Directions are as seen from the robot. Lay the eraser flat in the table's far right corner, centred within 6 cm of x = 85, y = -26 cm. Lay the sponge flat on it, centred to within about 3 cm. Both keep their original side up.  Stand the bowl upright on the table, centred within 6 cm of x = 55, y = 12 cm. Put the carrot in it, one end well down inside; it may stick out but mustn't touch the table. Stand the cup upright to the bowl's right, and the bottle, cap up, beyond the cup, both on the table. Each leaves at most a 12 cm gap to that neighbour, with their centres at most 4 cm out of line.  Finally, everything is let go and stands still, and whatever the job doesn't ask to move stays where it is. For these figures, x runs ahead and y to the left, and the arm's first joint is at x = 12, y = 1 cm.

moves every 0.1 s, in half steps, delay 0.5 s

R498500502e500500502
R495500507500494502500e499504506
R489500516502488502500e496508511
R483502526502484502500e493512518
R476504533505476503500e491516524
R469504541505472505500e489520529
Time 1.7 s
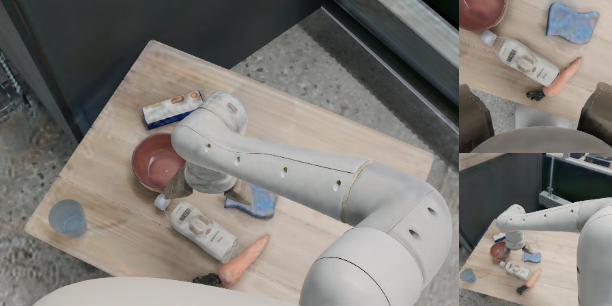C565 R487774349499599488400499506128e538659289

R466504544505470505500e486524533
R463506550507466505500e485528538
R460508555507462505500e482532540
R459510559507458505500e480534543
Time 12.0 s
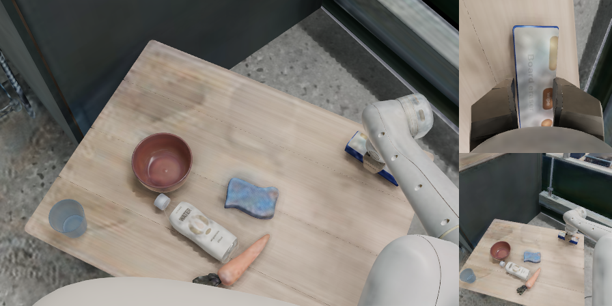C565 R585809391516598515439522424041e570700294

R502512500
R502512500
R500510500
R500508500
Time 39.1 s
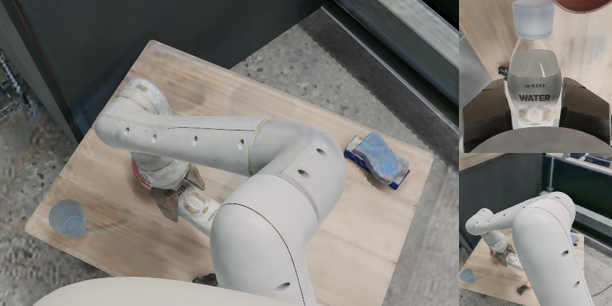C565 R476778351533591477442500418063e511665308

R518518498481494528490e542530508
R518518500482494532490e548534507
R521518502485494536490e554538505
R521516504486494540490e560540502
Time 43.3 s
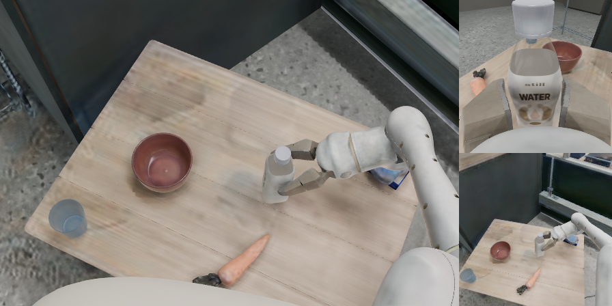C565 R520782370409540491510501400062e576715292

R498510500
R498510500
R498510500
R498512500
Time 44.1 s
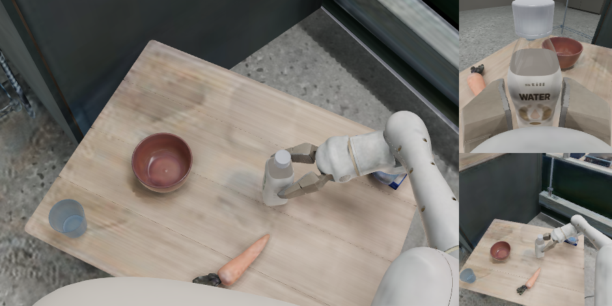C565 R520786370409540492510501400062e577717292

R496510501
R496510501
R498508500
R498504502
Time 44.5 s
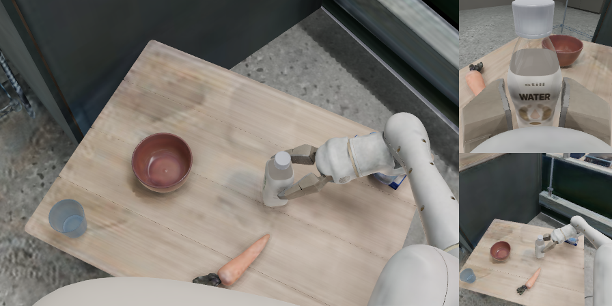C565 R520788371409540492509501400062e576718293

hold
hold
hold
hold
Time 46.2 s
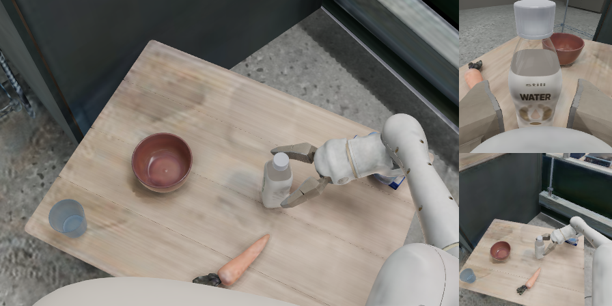C565 R520790371409540491510501400093e576718294

R523476503
R516484501
R516484501
R520478500
R525476503
R525476501
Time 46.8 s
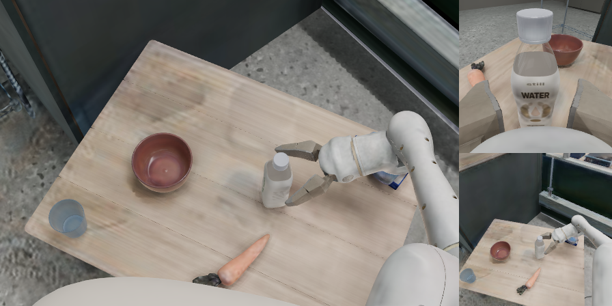C565 R522787371409540491510501401093e576718294

R518484500e500484498
R510492500e500486498
hold
hold
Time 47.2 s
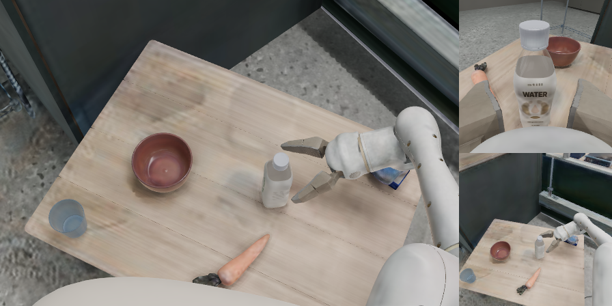C565 R525784371409540491510501401093e576717294

hold
hold
hold
hold
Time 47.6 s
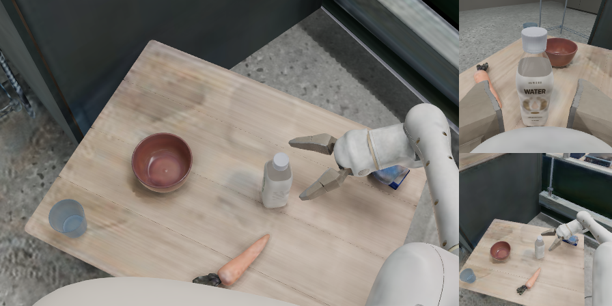C565 R529781372409540492509501400093e576715294

R495478505499500496500e494482501
R481424516494498491500e479446506
R465360529491496486500e458410513
R451322530492494481500e446392513
R451328522494496483500e448398504
R464380511500498488500e463428499
R485448505e484468499
R498488500
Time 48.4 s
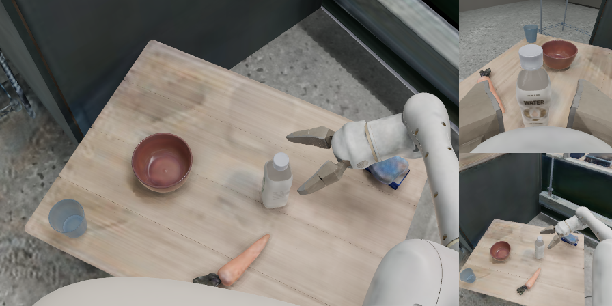C565 R526772373411544489510496401093e573709294

hold
hold
hold
R487516507497500495500e490504512
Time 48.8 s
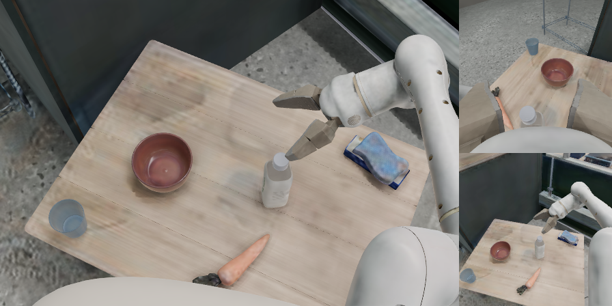C565 R518744377416552485511491401093e565692295

R451554528488500482500e467510539
R400600553483502465500e433516571
R357636568482502451500e399518594
R328650569487500444500e372520603
R316652568494500442500e353524601
R316638560503500446500e350522587
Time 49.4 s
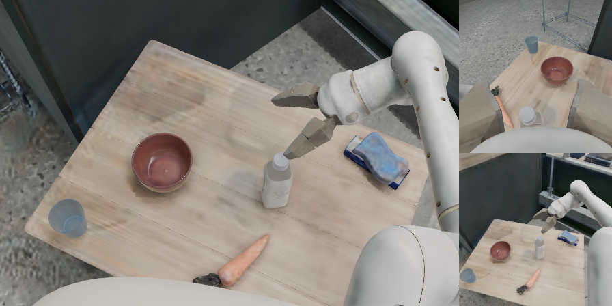C565 R517746378418555485510488401093e562692297

R332612546510500457500e360520567
R362582532510498469500e385516546
R413548515507498482500e426510527
R462520504503498493500e469504510
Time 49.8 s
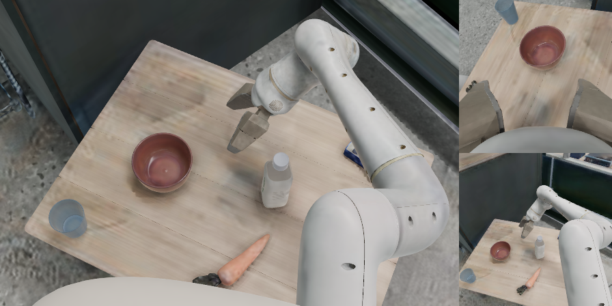C565 R491774392443580481497476403093e543695313

R494506501
hold
hold
hold
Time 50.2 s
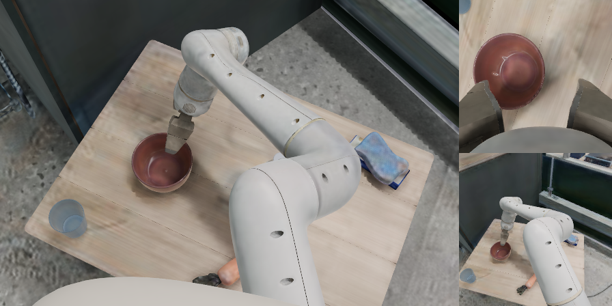C565 R464793401467594487490483402093e519698326

hold
hold
hold
R500508500500500500460
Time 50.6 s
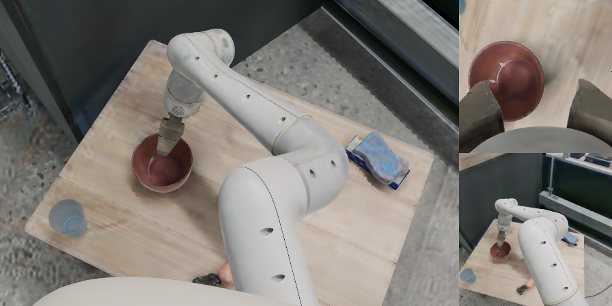C565 R459796402470595488490484402093e515699327

R500518500500500500460
R500522500500500500467
R500520498500500500485
R500518500500500500495
R500518498
R500516498
R500514500
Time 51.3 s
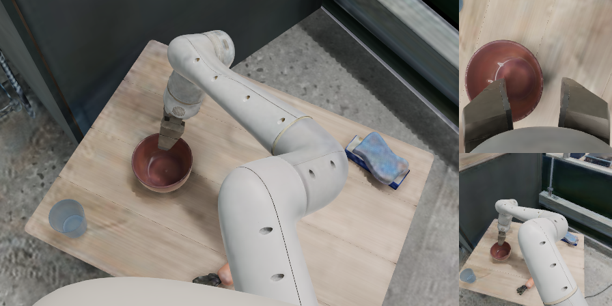C565 R459798402470595488490484402056e515700328

R500512498
R500512498
R500510500
R500510498
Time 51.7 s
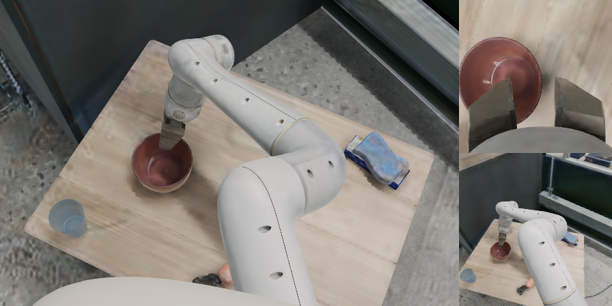C565 R459801402470595488490484402046e515702328

R500510498
R500508500
R500510498
R500510498
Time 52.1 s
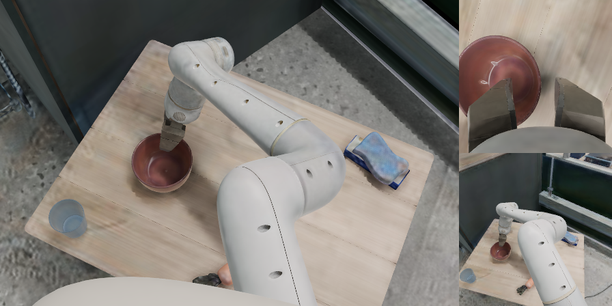C565 R459803402470595488490484402046e515703329

R500508500
R500510498
R500510500
R500508500
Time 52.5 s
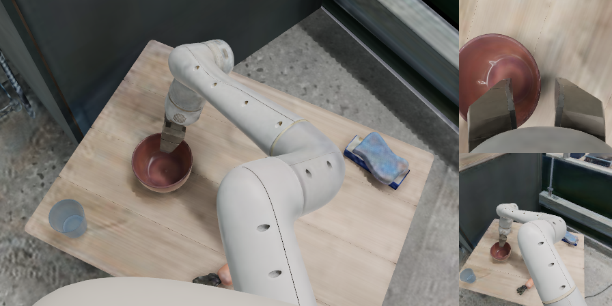C565 R459805402470595488490484402046e515704329

R500506500
hold
hold
hold
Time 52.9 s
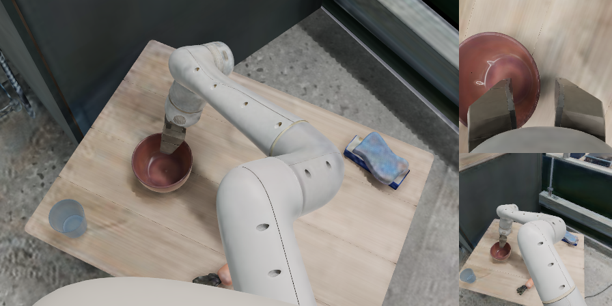C565 R459807402471595488490484402046e515704329

hold
hold
hold
hold
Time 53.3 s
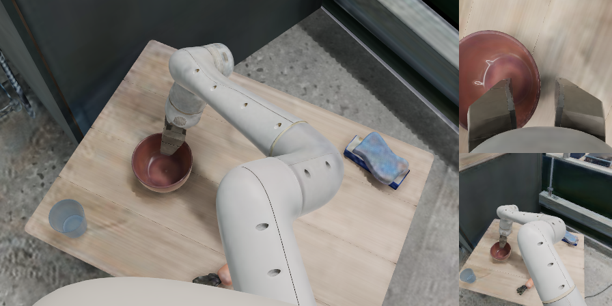C565 R459808402470595488490484402046e515705329

hold
R500500500500500500460
R500500500500500500460
R500500500500500500469
R500500500500500500488
R502500500500500500494
R500500500500500500494
R500500500500500500494
R500488500
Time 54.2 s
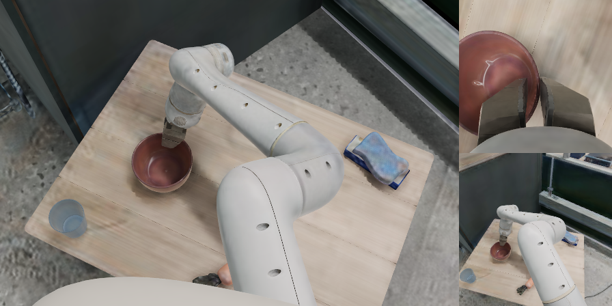C565 R459808402470595488490484402009e515705329

R500476500
R500468500
R500466500
R500478500
R500488500
R500494500
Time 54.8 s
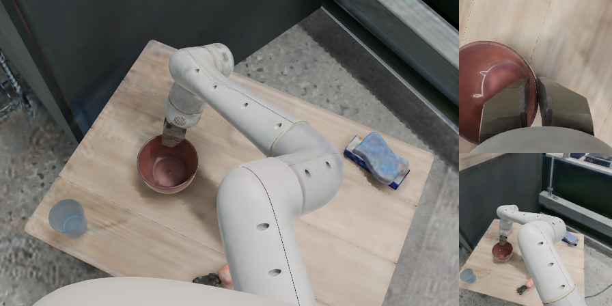C565 R459807402470595488490484402007e515705329

R500494500
R500494500
R500494500
R500494500
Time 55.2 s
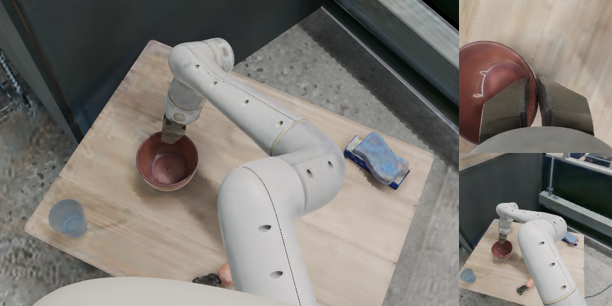C565 R459803402470595488490484402007e515703328

R500494500
hold
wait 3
R504500489e507494496
R517500464498496500494e527480484
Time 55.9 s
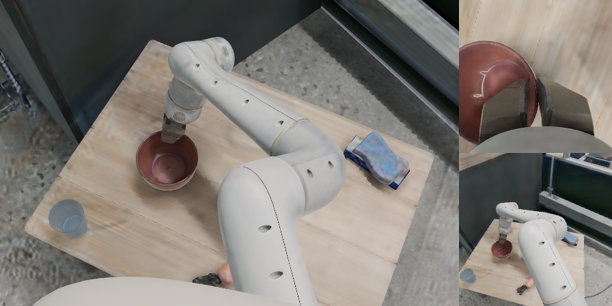C565 R459803402470595488490484402007e515702328

R533498430498488500494e553464469
R545494399498482502494e572450455
R547486380500480502494e582442441
R548482374502478502494e581440435
R543480379502478502494e570444435
R537484403504482499494e554456444
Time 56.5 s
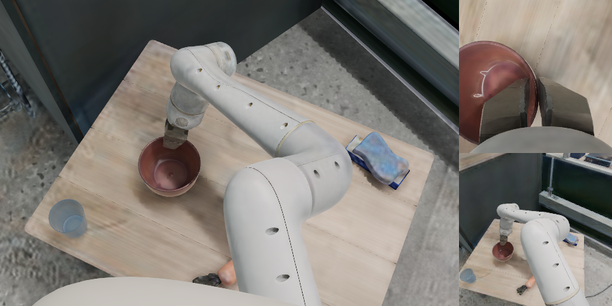C565 R462803396471595486493483402007e519699326

R522488438504488499494e533472463
R505492476e515488485
R497496496
R496498501
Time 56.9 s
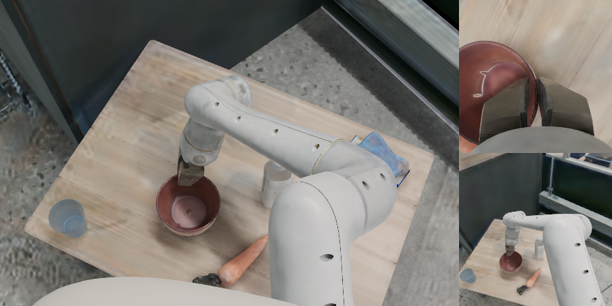C565 R470802371473594481509483402007e533689316

hold
hold
R498506500
R498510500
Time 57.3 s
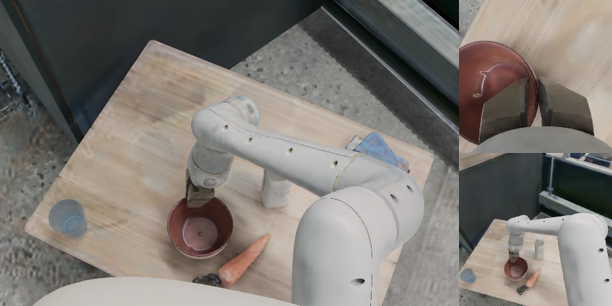C565 R475800361475595481515484402007e540684309

R498514500
R498514498
R498514498
R498512498
R500512498
R500512498
R500514498
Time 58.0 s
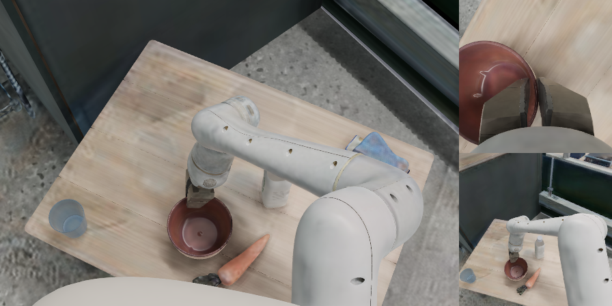C565 R474802361475595481515485402007e540684309

R500514498
R500512498
R500512500
R500512500
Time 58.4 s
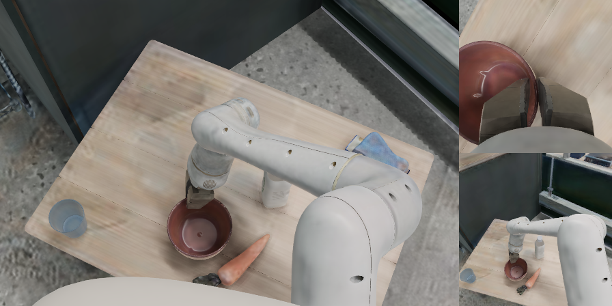C565 R474803361475595481515485402007e540685310

R498512500
R498512500
R498510500
R498506498
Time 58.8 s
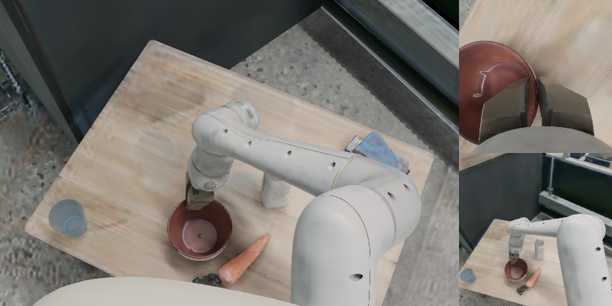C565 R474805361475595481515485402007e540686310

R496504499
R498504500
R498504500
R498504498
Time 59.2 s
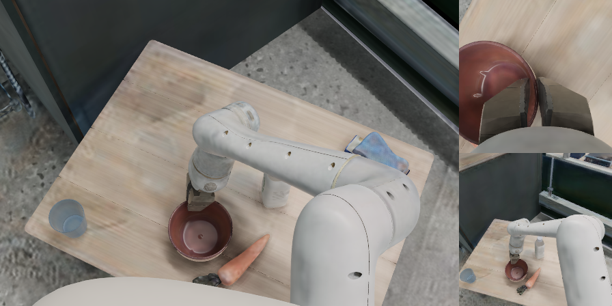C565 R475807361475595481515485402007e540687311

R498502498
R498502498
R498504500
R498504500
R498502498
R498502498
R498502500
hold
R498502500500500500540
R498502500500500500540
R498504498500498500533
R498504498500498500513
R498504500
R498504500
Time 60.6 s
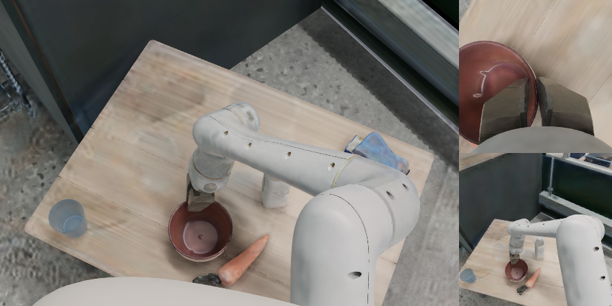C565 R475807361475595481515485402012e540687311

R498502500
R498502498
R498492498
R498480498
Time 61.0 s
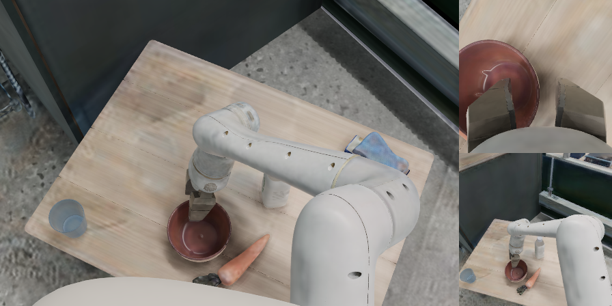C565 R475807361475595481515485402049e540687311

R496474501
R496472501
R496472501
R496472501
R498472500
R498472502
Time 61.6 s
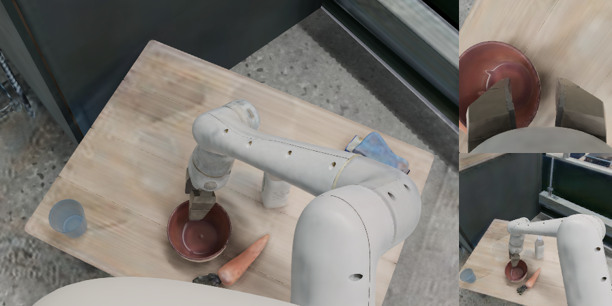C565 R475805361475595481516484402049e540686310

R498472502
R498472500
R498472500
R500472502
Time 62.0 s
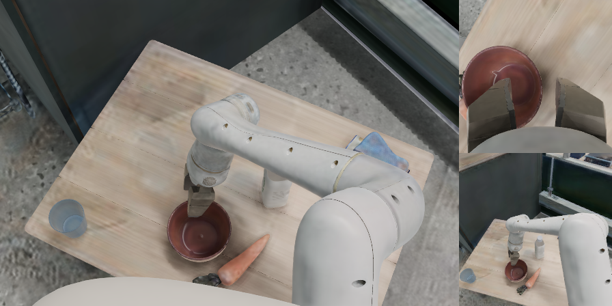C565 R474798361475595481516484403049e540683308

R500484502
R498496502
hold
hold
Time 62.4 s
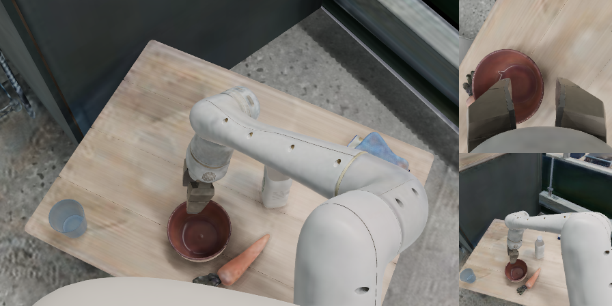C565 R474792361475595481516484403049e540680306

hold
hold
hold
R510506490502496500500e513500491
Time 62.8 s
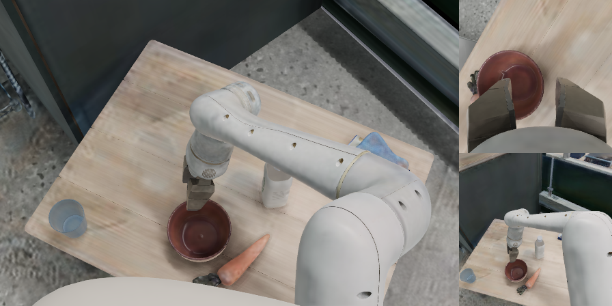C565 R474789361475595481516485402049e541678304

R542518465510488498500e540494465
R582528432521476494500e574484430
R608526407531464490500e593476396
R609520394536456489500e597472372
R601512392538452488500e586470362
R582504400536454489500e566470364
R559498421531462490500e546476387
R539498449519476492500e526484425
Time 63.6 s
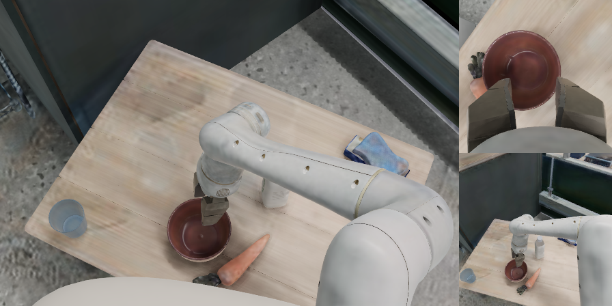C565 R484794352480597489530495405049e549677296

R518498478507492496500e509492465
R505498495
hold
hold
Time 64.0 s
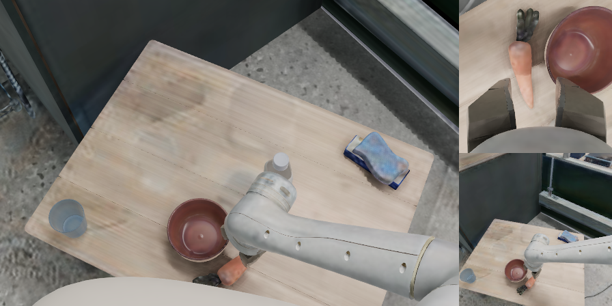C565 R500796332489599510562515423049e564672273

hold
R500514500
R496524503
R496532501
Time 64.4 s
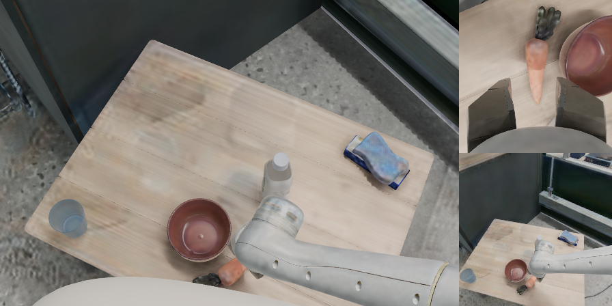C565 R504796327490598515567518428049e567670265

R494534501
R496532499
R494530499
R496528501
R496520499
R498518498
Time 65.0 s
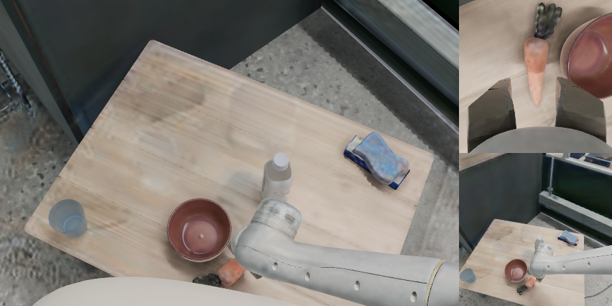C565 R503799328491598516567518428049e567672267

R498520500
R498522500
R496520499
R496518499
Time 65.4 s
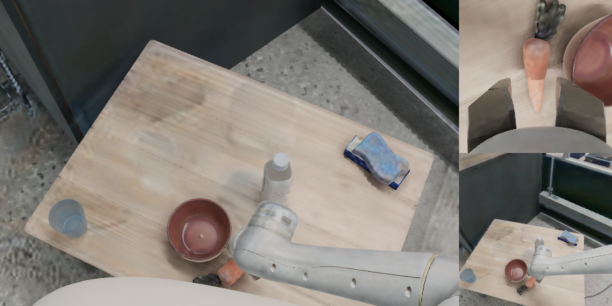C565 R503804329490598516567518428049e567675271

R498516500
R498514500
R498512500
R498512500
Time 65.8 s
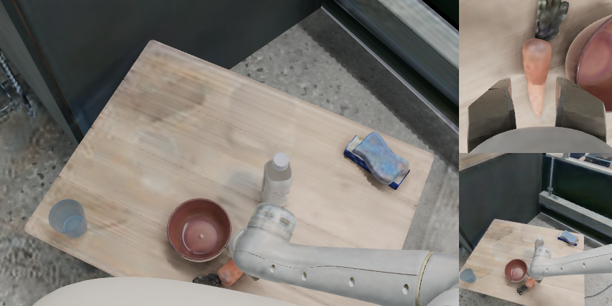C565 R502808329490598516567518428049e568677274

R498512500
R498512500
R498510500
R498510500
